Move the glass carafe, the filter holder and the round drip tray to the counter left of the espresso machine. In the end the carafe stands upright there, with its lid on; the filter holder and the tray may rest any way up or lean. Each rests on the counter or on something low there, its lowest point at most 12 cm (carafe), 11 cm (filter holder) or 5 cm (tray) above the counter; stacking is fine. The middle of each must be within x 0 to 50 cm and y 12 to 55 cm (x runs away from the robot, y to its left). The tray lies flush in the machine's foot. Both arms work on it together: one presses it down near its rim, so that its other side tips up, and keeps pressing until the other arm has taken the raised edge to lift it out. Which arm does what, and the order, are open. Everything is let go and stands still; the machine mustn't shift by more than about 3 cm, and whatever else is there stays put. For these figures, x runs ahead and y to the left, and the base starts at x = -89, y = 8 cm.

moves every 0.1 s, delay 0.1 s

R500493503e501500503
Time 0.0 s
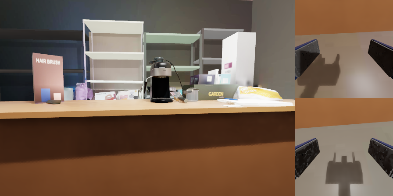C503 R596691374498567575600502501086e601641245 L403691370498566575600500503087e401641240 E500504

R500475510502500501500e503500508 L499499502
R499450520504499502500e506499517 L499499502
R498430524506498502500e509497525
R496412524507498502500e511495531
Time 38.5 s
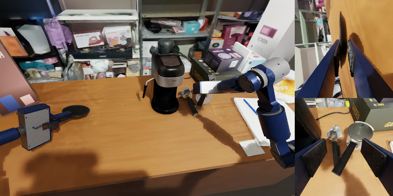C541 R564605385503565576600496499059e606605304 L400626360537544582484590459012e408635254 E498542

L468501487499493503490e495500496
L489500495499497501490e498500499
L498500499
hold
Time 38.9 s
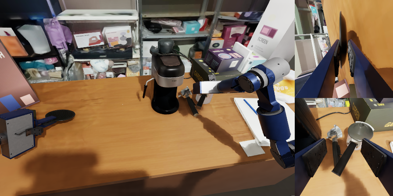C541 R564605385503565576600496499059e606605304 L392626357531546583484589457012e406636252 E498542

hold
hold
R501501501500502500500e497500500
R502505502499507501500e489502501
R502510503498512502500e479504502
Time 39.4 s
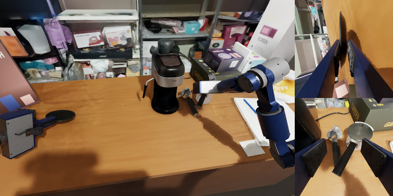C541 R565605386505565576600497496059e604605304 L392626357531546583484589457012e406636252 E498542

R502513502497516503500e471505501
R502515499497520503500e465505501
R500514495497520503500e464503500
R498511492498519502500e465502499
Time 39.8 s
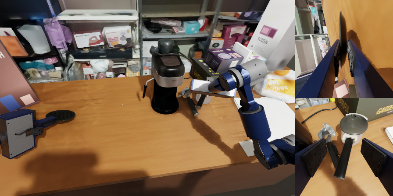C541 R566610386521568570595500470059e593607305 L392626357531546583484589457012e406636252 E498542

R497509491499517500500e468501498
R497505491499513500500e475500498
R498502494500508500500e485499498
R498500498e494500499
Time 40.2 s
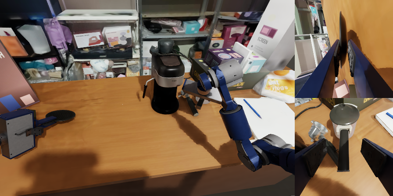C541 R566613383536570562586501449059e581607304 L392626357531546583484589457012e406636252 E498542

hold
hold
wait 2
R502504503 L500502500
R504508506 L500503500
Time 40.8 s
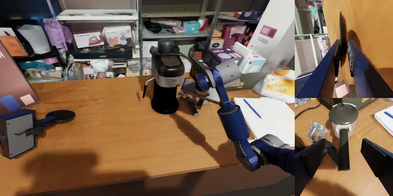C541 R565614383537570562585501448059e580608304 L392626357531546583484589457012e406636252 E498542

R504509506 L500504500
R503506504 L500503500
R502505504 L500502500
R503506505 L500502500
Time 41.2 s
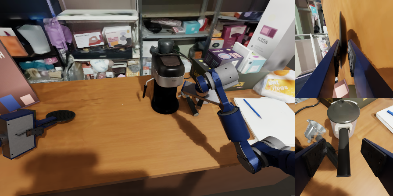C541 R567617385537570562585501448059e580609303 L392627357531546584484589457012e406636252 E498542

R503506504 L500503500
R502505504 L500503500
R502505504 L500502500
R502503502 L500501500
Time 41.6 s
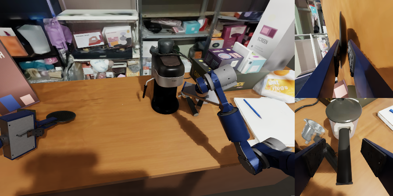C541 R568619387537570562585501448059e581610302 L392628357531546584484589457012e407636251 E498542

R502502502 L500501500
R502503503 L500502500
R501504502
R501503502 L500501499
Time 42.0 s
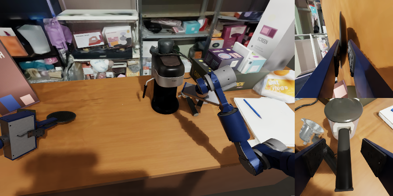C541 R568621388537570562585501448059e582610302 L392629357531546584484589457012e407636251 E498542

R502503503 L500501500
R502503503 L500502500e505499502
R502503502500499500500 Le505499503
R502503502 L500501500
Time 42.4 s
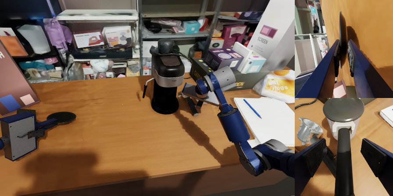C541 R569622389537570562586501448059e582610302 L392630356531546583484589457012e408636250 E498542

R501503502
L500502500
L500504500
L500505500
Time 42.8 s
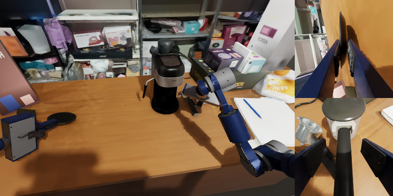C541 R569623389536570562586501449059e583611301 L392631357531546583484589457012e409636250 E498542

L500503500
hold
hold
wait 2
R500499500500500500460 L500499500500500500540
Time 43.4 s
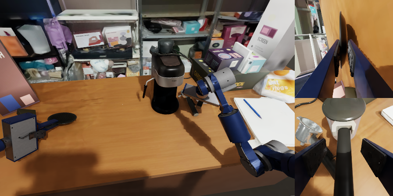C541 R569623389536570562586501449059e583611301 L392632357531546584484589457012e409636250 E498542

R500499500500500500460 L500499500500500500540
R500500500500500500474 L500500500500500500530
R500500500500500500486 L500500500500500500508
R501499500500500500487
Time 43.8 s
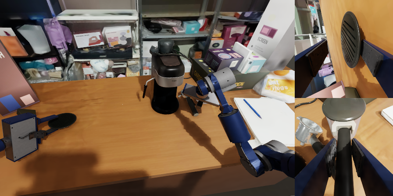C541 R569623389536570562586501449024e583611301 L392632357531546584484589457057e409636250 E498542

R500500500500500500487
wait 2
R501494500 L498499494
R500489500 L496499489
R500491500 L496499491
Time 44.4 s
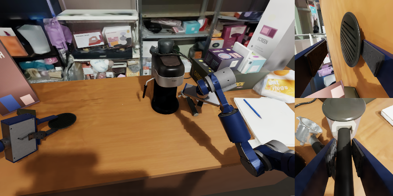C541 R570623389537570561586500448024e583611302 L391632355531545584485589457058e409636249 E498542

R500491500 L496499491
R500488500 L495498488
R500490501 L497498491
R499490499 L496495493
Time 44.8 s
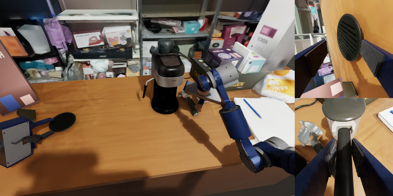C541 R570619389537570561586500448024e582608304 L390631351531545584485589457058e407637246 E498542

R498488498 L494491493
R498487498 L494490494
R497487497 L495489495
R497487495 L495489495
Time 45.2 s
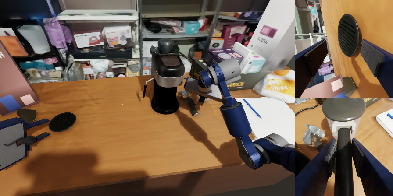C541 R569614388537571561586500448024e581606305 L387628348531546583485589456058e404637246 E498542

R497487495 L495490496
R497490497 L496492497e498498508
R497489496 L496491497e498498509
R497487495 L495490497
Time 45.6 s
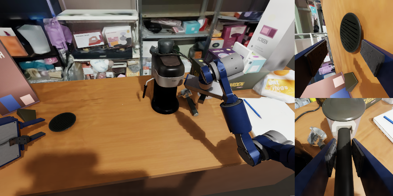C541 R568610386537571561585500448024e580604307 L386625346531546583485589456058e402636248 E498542

R496486495 L494489496
R497490496 L496492496
R498495499 L499497499
hold
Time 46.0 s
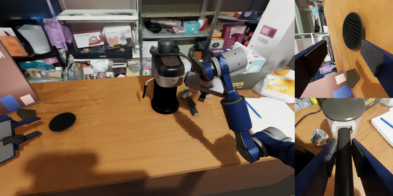C541 R567606384537571561585500448024e579602308 L384621345531546583484589457058e399636249 E498542

hold
hold
R498499499501499500490e501501500
R493499494502496500490e505504498
R485498486503492501490e510507496
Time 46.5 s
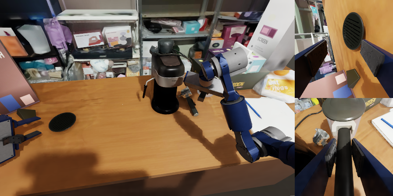C541 R565605383535569563587501451024e580603307 L384621345531546583485589457058e399636249 E498542

R478499478504488501490e514511493
R474502471505485501490e516514491
R472505463504482501490e519515489
R472508455503480500490e520514489
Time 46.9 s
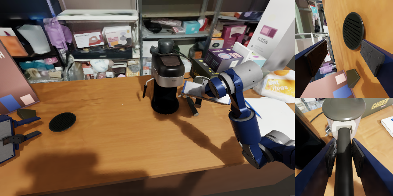C541 R556605373521566572595505468024e585607305 L384621345531546583485589457058e399636249 E498542

R473510450502480500490e520513488
R478512450501481500490e518511489
R483511454500483499490e516509489
R489509464500487499490e511507492
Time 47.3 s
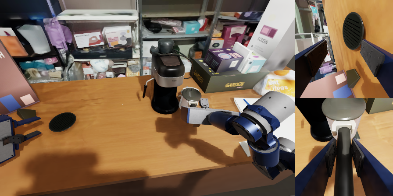C541 R545609352499564577600505497024e593612300 L384621345531546583485589457058e399636249 E498542

R494506477500492500490e508504495
R499503491e503501498
hold
hold
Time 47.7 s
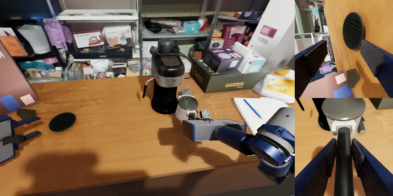C541 R543612343492564576600505507024e596614298 L384621345531546583485589457058e399636249 E498542

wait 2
R497499502e498499501
R491499505500498499490e496497503
R482499509499495498490e493496504
R473499512499493498490e489494506
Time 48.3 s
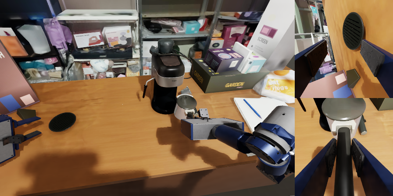C541 R539611345490565576599504510024e594613299 L384621345531546583485589457058e399636249 E498542

R464499515499491498490e487492508
R457500517498489497490e484490509
R451500518498487497490e481489510
R445501518498486498490e479487510
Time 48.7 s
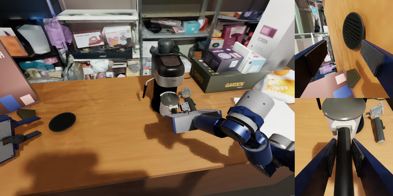C541 R522612353481567572597500525024e587609303 L384621345531546583485589457058e399636249 E498542

R442503517498486498490e478485510
R439503515498485498490e476483510
R438504513497485498490e475482509
R437504510497485499490e474480508
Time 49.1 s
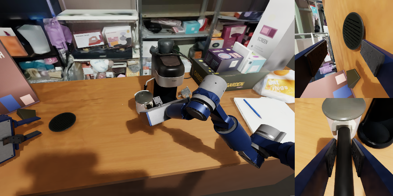C541 R499613358470570565590498544024e579603306 L384621345531546583485589457058e399636249 E498542

R438505508498486500490e474479507
R439504506499486500490e474478506
R442505504499487500490e473477505
R445504503499489501490e474477503
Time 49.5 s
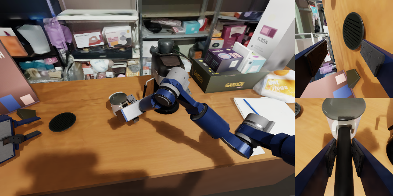C541 R473616362458572555579499562024e568594309 L384621345531546583485589457058e399636249 E498542

R452505502499491500490e476477502
R457504502499492500490e477478500
R461503503500492501490e479480499
R467502503501494502490e483483498
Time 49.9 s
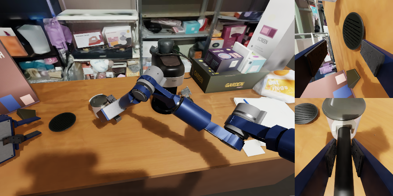C541 R453619363450573548569500572024e558585310 L384621345531546583485589457058e399636249 E498542

R473502503501496501490e485484498
R479502503501496500490e487486498
R483500503501497501490e490489498
R488500502e493492498
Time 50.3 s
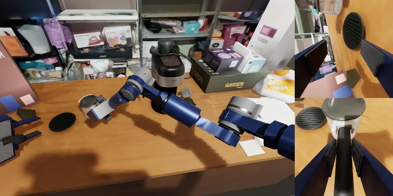C541 R442620365446571545564500577024e551579309 L384621345531546583485589457058e399636249 E498542

R494501501e496495499
R498500500e499498500
hold
hold
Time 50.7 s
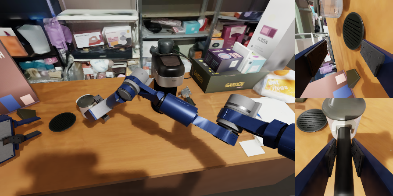C541 R440620365446571545564500577024e550577308 L384621345531546583485589457058e399636249 E498542

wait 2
R500501500
R500503500
R500504500
R500505500
R500503500
R500503500
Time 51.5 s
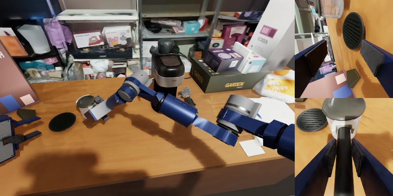C541 R440621365445571545564500577024e550578308 L384621345531546583485589457058e399636249 E498542

R501504500
R500505500
R500505500
R500503500
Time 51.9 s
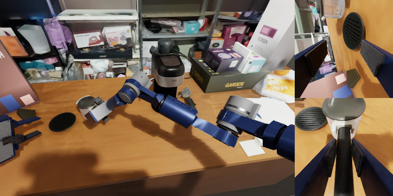C541 R440623365445570545564500577024e550579308 L384621345531546583485589457058e399636249 E498542

hold
hold
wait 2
R501500500500500500536
R500499500500500500536
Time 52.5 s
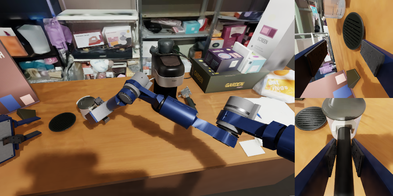C541 R440623365445570545564500577033e550579308 L384621345531546583485589457058e399636249 E498542

R502494498500500500517
R505489496
R506488496
R505488497
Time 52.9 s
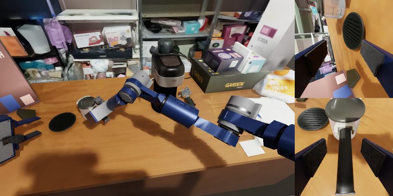C541 R441621363445570545563500577059e551579309 L384621345531546583485589457058e399636249 E498542

R505488496
R506487496
R504492498
R503493498
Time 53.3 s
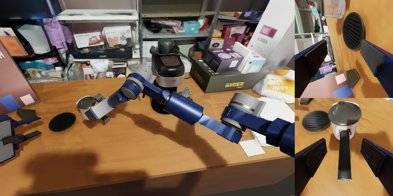C541 R443616362445570545563500577059e553578310 L384621345531546583485589457058e399636249 E498542

R504489496
R505487496
R503493498
R501497500
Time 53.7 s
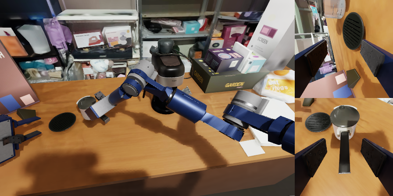C541 R444612360445570545563500577059e555577311 L384621345531546583485589457058e399636249 E498542

hold
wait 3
R502499500e503502501
R508498501498501502500e507508501
R517496503496502504500e514516502
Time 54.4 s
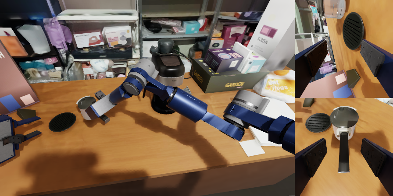C541 R445611360445570545564501577059e556578311 L384621345531546583485589457058e399636249 E498542

R528495507495503505500e520523501
R539493511495505505500e525528500
R550494516496507505500e529531497
R562495520497509506500e533535494
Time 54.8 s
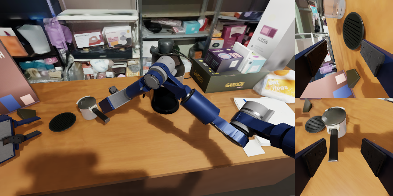C541 R458608364442569543567511573059e565587311 L384621345531546583485589457058e399636249 E498542

R574499521498511504500e536537491
R581501520499513502500e537534488
R586505517500514501500e537532485
R589508513502514499500e537531482
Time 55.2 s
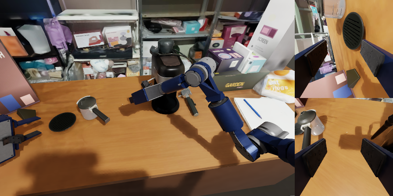C541 R490607373446567552578517560059e580602308 L384621345531546583485589457058e399636249 E498542

R584509507502513496500e534525482
R577509502502512495500e530519483
R565507498502510496500e526516484
R546506496502507496500e519511488
